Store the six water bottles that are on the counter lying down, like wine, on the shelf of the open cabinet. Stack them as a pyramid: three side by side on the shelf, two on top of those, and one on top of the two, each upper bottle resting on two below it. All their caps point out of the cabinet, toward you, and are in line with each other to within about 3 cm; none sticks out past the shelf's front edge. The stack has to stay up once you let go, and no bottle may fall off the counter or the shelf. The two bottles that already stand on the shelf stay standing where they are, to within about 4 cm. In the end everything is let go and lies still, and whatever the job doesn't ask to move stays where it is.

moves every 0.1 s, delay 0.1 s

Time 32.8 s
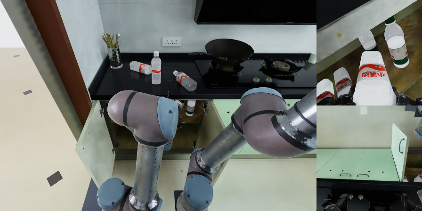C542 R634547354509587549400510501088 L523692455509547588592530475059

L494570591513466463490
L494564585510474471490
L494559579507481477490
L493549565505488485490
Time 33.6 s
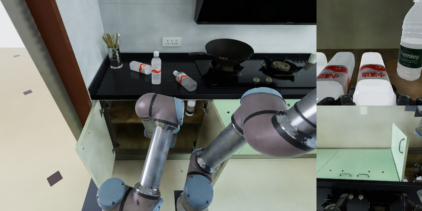C542 R634547354509587549400510501088 L520714485496536593600500504059

L498505506
L499503502
L499502501
L499502500
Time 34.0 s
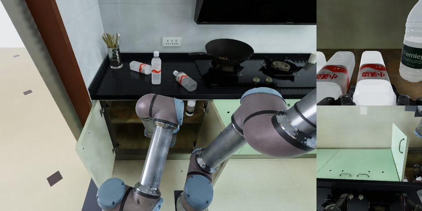C542 R634547354509587549400510501088 L520715487496536593600500504059

hold
hold
hold
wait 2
L500500500500500500514
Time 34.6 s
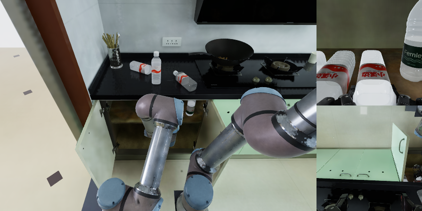C542 R634547354509587549400510501088 L520716487496536593600500505059

L500500499500500500507
L500500500500500500507
L500500500500500500507
L500500492499501500500
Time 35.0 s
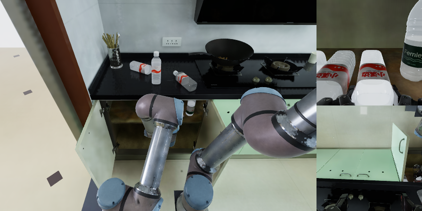C542 R634547354509587549400510501088 L520716487495536593600501505066

L501500484498501500500
L501501470497501499500
L502499459496500499500
L502500456496500499500
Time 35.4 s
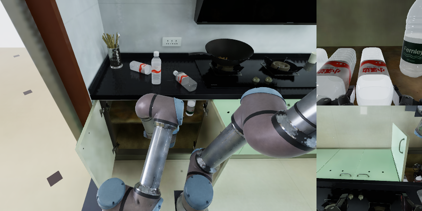C542 R634547354509587549400510501088 L520717481496538592600500504066

L502500458496500499500
L501499468497500500460
L501498478498500500460
L501498487499500500460
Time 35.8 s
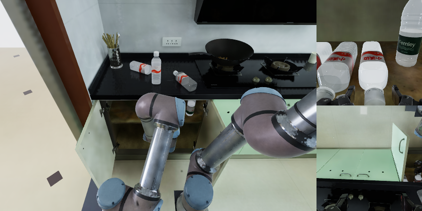C542 R634547354509587549400510501088 L520717472496541591600501504058

L501498493
L501498497500500500460
L501498499500500499466
L497498499500500499470
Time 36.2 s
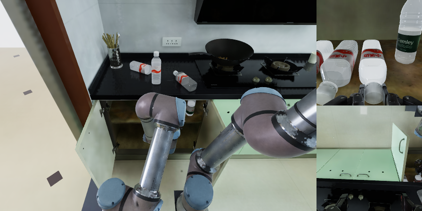C542 R634547354509587549400510501088 L520717471496542591600501504031

L493498500500500499470
L484498500500500500470
L475498500
L468498500500499500490
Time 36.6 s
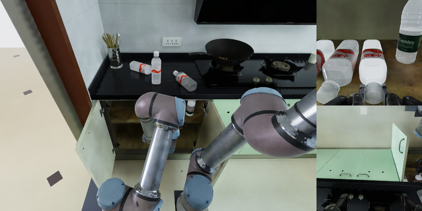C542 R634547354509587549400510501088 L518717471496542591600500504031

L464498500
L468498500
L472498501
L480499501
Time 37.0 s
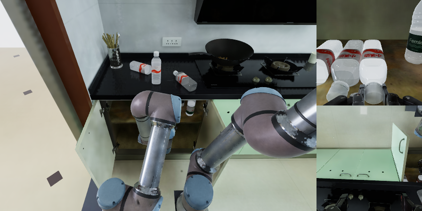C542 R634547354509587549400510501088 L510717470495542590600500505031

L487499501
L493499501
L496499501
L498499501
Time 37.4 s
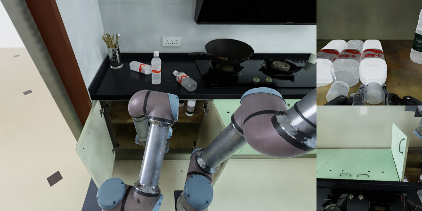C542 R634547354509587549400510501088 L507717470495542590600500505031

L499499501
hold
hold
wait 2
L500499500501499500516
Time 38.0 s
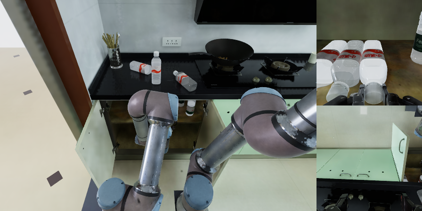C542 R634547354509587549400510501088 L507717470495542591600500505031

L500499500501499500516
L500499500500499500516
L501501499500500500516
L501499487499500500509
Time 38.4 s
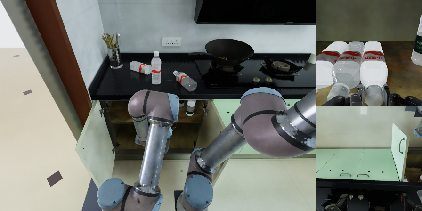C542 R634547354509587549400510501088 L507716471494541591600500506047

L502497475
L502487459498503504500
L502477446498506507500
L502458435495515518512
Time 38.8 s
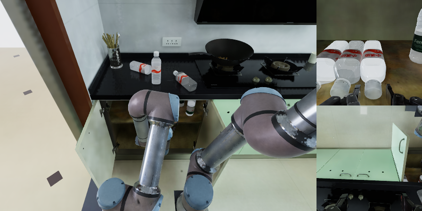C542 R634547354509587549400510501088 L507715464495542591600501505046

L502441428493523528512
L503425425491531538512
L502414424490537545512
L501406427490541550500
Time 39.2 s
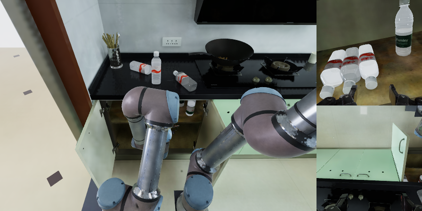C542 R634547354509587549400510501088 L509696446503549587593530481058

L499402429491545552500
L497398435492548554500
L496394441492550554500
L494391456493552555500
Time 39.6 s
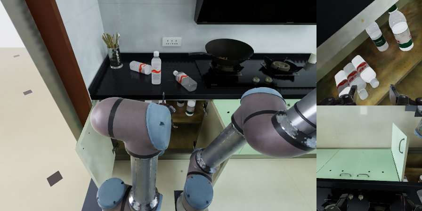C542 R634547354509587549400510501088 L509672431511559580558561446058

L492387470493554555500
L489383489493556554500
L486381504493557554500
L484381519493558553500
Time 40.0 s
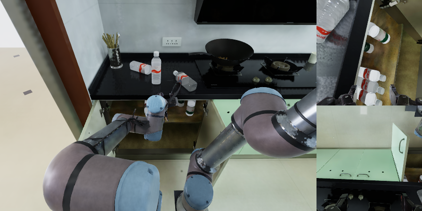C542 R634547354509587549400510501088 L507645429515571569498570429058

L482382530493557551500
L481385540493557549500
L479389547492556547500
L478392552492556546500
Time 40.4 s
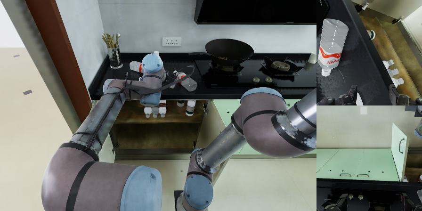C542 R634547354509587549400510501088 L502617438513581557439552440058

L477394555492556545500
L477401554492553542500
L478408552492550539500
L481423544493542533500
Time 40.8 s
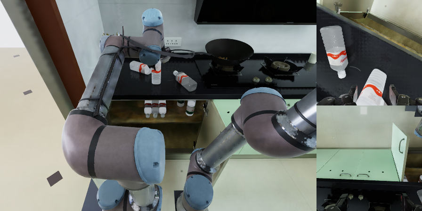C542 R634547354509587549400510501088 L498594450506588548408524468058

L483437538494536527500
L488458526496525519500
L493475516497516511500
L496487508498509506500
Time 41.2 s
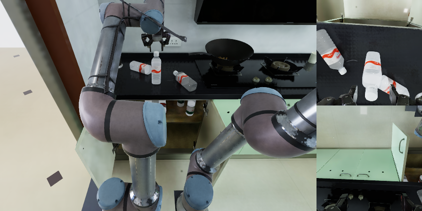C542 R634547354509587549400510501088 L494579458499590543400502495058

L498495504499504503500
L499499502
hold
hold
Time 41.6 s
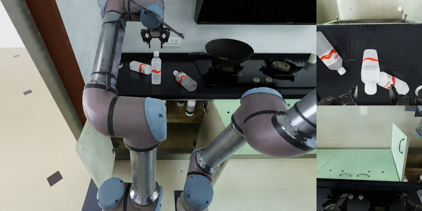C542 R634547354509587549400510501088 L493578459499591542400500498058

hold
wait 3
L501513510
L502525520
L502538531
